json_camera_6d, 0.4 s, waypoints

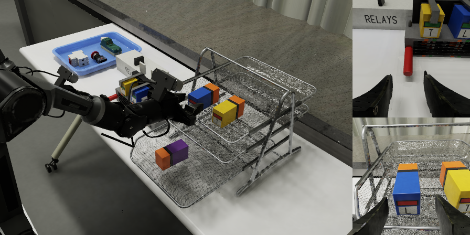R 37 -42 892, 72 -22 66, 67 46 -58, 55. L -285 -62 1144, 69 1 73, 65 43 -62, 41. Camera 704, 1 -79 -61
{"right": {"position": [0.037, -0.042, 0.892], "rotation": [0.177, -0.859, -0.480, 0.673, 0.462, -0.577], "gripper": 0.055}, "left": {"position": [-0.285, -0.062, 1.144], "rotation": [0.322, -0.901, -0.292, 0.652, 0.434, -0.621], "gripper": 0.041}}

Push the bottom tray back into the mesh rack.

{"right": {"position": [-0.011, -0.014, 0.851], "rotation": [0.130, -0.837, -0.531, 0.657, 0.474, -0.586], "gripper": 0.056}, "left": {"position": [-0.285, -0.064, 1.142], "rotation": [0.322, -0.884, -0.340, 0.638, 0.468, -0.612], "gripper": 0.040}}
